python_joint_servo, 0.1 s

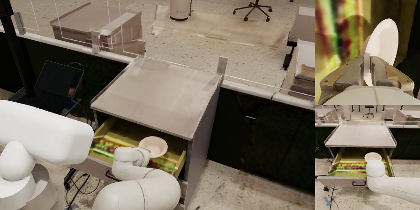R joints -14 17 61 113 -83 50 10, 574 -64 671, 78 -3 -62, 62 -2 78, 5. Camera -232 -425 1678, 73 29 -62, 38 -93 2
arm.servo_j([-0.250, 0.301, 1.062, 1.976, -1.446, 0.876, 0.180])
arm.gripper.move(0.005)

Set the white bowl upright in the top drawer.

arm.servo_j([-0.202, 0.410, 1.005, 1.914, -1.524, 0.892, 0.188])
arm.gripper.move(0.002)
